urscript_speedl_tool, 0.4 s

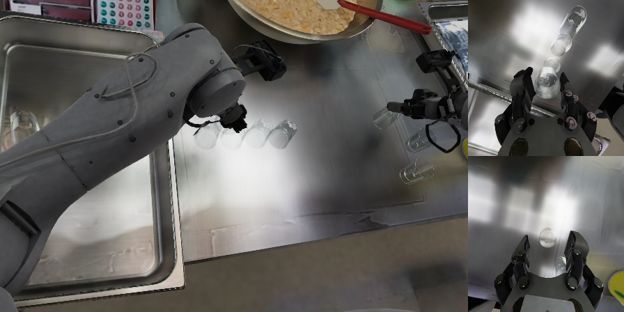R 585 623 472, -22 80 56, 93 0 37, 74. L 160 597 360, 40 87 29, 59 0 -81, 47. Camera 704, 24 88 41, 96 -26 0

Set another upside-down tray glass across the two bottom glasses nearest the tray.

speedl(in_tool([-0.014, -0.002, 0.022, 0.00, 0.00, 0.00]), a=5) # right
rq_move(98) # right
speedl(in_tool([-0.004, 0.001, 0.006, 0.00, 0.00, 0.00]), a=5) # left
rq_move(168) # left
